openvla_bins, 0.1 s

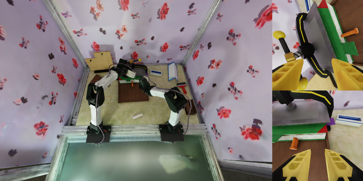R 69 -71 1044, -9 -36 93, 100 -4 8, 33. L -73 -183 1008, 31 -17 94, -33 90 28, 67. Camera 963, 0 -50 -86

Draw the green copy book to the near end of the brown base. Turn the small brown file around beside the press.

122 128 127 127 127 127 87 122 129 129 124 127 128 187
